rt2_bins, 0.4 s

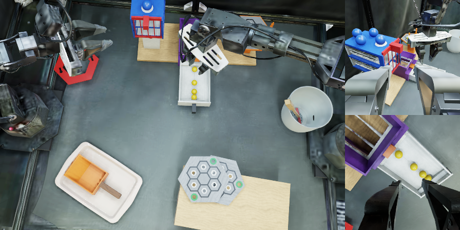R 173 -16 105, 1 2 -100, -69 -72 -2, 28. L 151 214 270, 49 -83 -27, -86 -51 0, 29. Camera -225 24 916, 29 2 -96, 10 -99 1

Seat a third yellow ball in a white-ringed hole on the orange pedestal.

0 128 128 117 128 128 128 152 128 128 128 128 128 128 138
